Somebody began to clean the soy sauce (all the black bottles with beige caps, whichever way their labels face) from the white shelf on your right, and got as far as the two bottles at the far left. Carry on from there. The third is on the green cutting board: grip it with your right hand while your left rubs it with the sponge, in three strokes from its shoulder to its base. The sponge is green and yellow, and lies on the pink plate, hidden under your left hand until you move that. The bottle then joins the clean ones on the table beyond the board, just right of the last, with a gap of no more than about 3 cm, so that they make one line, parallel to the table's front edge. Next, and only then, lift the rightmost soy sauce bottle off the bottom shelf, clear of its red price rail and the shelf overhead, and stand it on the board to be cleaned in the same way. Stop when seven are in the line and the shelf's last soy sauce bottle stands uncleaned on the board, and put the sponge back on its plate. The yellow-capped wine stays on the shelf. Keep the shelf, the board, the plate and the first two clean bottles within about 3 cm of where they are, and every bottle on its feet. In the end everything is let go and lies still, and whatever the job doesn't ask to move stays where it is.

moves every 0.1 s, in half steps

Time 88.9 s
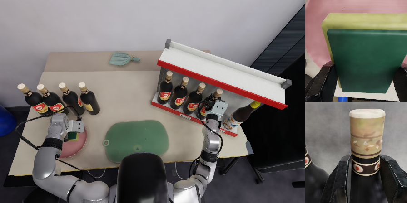C561 R584660351529497596596500471030e566681269 L414702313485599501516504401056e426653267

R498412496524500493490 L609480527512462463490
R500392494524500493490 L617484532512458459490
R501372490524500495490 L617484532512458459490
R499370484524500497490 L613482528512460459490e513494523
R493390480520498499490 L609480523512464459490e511494519
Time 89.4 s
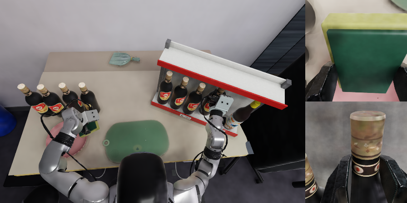C561 R584647351529494595596499471029e568677272 L438697321513598513545506411056e428654271

R475430445516480499490 L594480509510474456490
R459450408514462497490 L582478498508484454490
R437454393516450495490 L573462492514496451490
R423446398520446497490 L563454489516502451490
R396446425522440499490 L555446483518510451490
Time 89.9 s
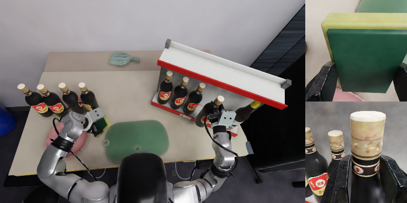C561 R574648334501497600600499499028e572679262 L453692320543587523554496416056e426656268

R379458444520438499490 L553440479523518449490
R360472465516432501490 L547436472525522449490
R353480475514432501490 L546432470527526447490
R351484477514432503490 L544426470527528447490
R347484474514430505490 L540426470527528447490
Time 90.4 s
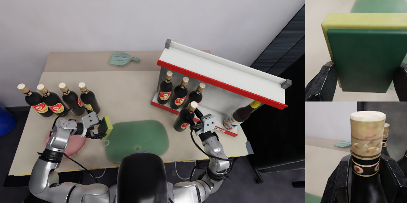C561 R547649328459496591591499541028e571681260 L460683314571565527541492409056e423658259

R347482468514432505490 L536426468527526447490
R352484465514434507490 L534428466527526447490
R352486459512438507490 L536428464527526447490
R356488457512440507490 L534430462525526447490e501522482
R360488453512444507490 L521452473516518465490e501508488
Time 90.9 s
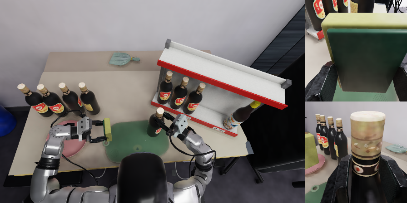C561 R510652319418495557557499582028e564684269 L467669307594527520521498402056e422663253

R360490449510446508490 L513472485507510482490
R362490447510444508490 L504490492502504492490
R364492447509444510490 L504496492
R406508463507460510490 L504496494
R441522477507474510490 L504496494
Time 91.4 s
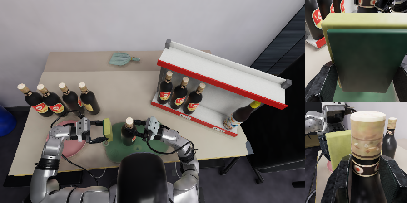C561 R484658309403495522522500597028e554686276 L467667307596523519519500402056e422663253

R477520489508488508490 L504496494
R490508498508496508490 L504496494
R496492496508498508490 L504496494
R496490498506498506490 L504496494e496488498
R498496500502500504490 L504496494e496486498
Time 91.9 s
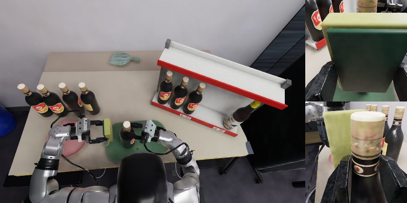C561 R482664309402496521521499598028e554688273 L468667306596522518519501402056e422663253

R498502502498500502490 L504500494
L502502496
L502502496
L502502496
hold
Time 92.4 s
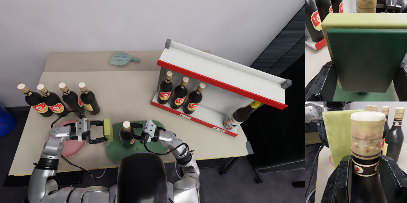C561 R482664309402495521521500598028e554688273 L468666306596521518518501402056e422662252

L502502496
L502502496
hold
hold
hold
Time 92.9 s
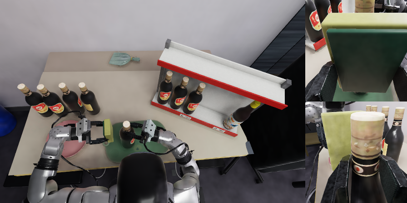C561 R482664309402495521521500598028e554688273 L468667306596521517518499402056e422662252

hold
R500504500 L512492509500500492490
R502508500498500498490 L523484515501500484490
R502512502496500496490 L537478516503500480490
R502518502494502494490 L543480512501500482490
R500522502494502494490 L532500504501502490490
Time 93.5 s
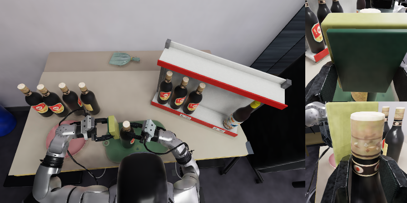C561 R482664309402495520520500598028e554688273 L474664308598510518518499402056e423665255

R498526502492502492490 L516518501498502498490
R496526502492502492490 L506548500497500512490
R496522502492502494490 L502570500497500524490
R498522502492502494490 L502590500499500518490
R498522500494500494490 L502614498493500512490
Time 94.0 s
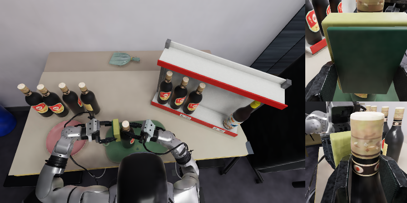C561 R481664309402495521521500598028e553688273 L475672308597517517518500402056e424667255

R500522500494500494490 L502612498498500500490
R502520500494500494490 L504612496500502496490
R502520502494500494490 L504612496
R502522500494500494490 L504610494500502498490
R504522500494500494490 L506592492
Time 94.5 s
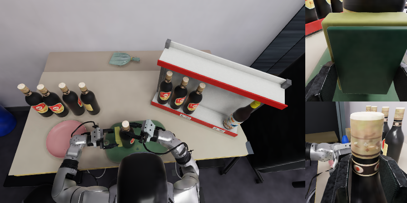C561 R481664309402494521521500598028e553688273 L475697309597513519520498402056e431680255

R504522502494500492490 L506574494
R506516500494500494490 L488540491500506506490
R506508500496502496490 L471512489500506508490
R506502500500502498490 L465422488499504512490
R504496500502500502490 L466342492497502514490
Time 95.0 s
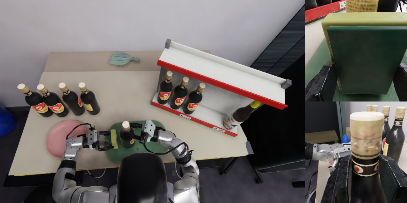C561 R481664309402495520520500598028e553688273 L468697307596520519519499402056e430678255

R504502500500500500490 L504288496500504498490e437378487
R504508502498502498490 L534278500501504480490e464396506
R504512504496502496490 L552350503501504472490
R502518504494502494490 L554420503501502474490
R502522504494502494490 L534486504501500486490
